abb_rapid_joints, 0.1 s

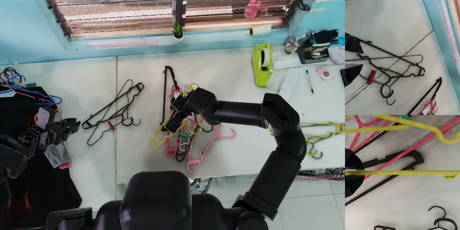R joints 76 -141 -60 -108 1 18 43, 515 -74 91, 35 23 -91, 54 74 40, 8. L joints -16 112 -34 -123 88 15 -11, 439 352 173, 58 -41 -70, -57 -82 0, 17. Camera 25 -39 1162, 39 -2 -92, -7 -100 -1
T_ROB_R: MoveAbsJ [76.1,-141.1,-60.1,-108.0,1.0,18.5,43.1], vmax, fine, tool0;
T_ROB_R: g_MoveTo 7.8;
T_ROB_L: MoveAbsJ [-16.0,111.7,-34.4,-122.6,87.6,14.8,-11.3], vmax, fine, tool0;
T_ROB_L: g_MoveTo 17.0;

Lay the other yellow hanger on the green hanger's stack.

T_ROB_R: MoveAbsJ [75.8,-139.2,-59.8,-109.1,1.2,18.7,42.7], vmax, fine, tool0;
T_ROB_R: g_MoveTo 0.0;
T_ROB_L: g_MoveTo 18.0;
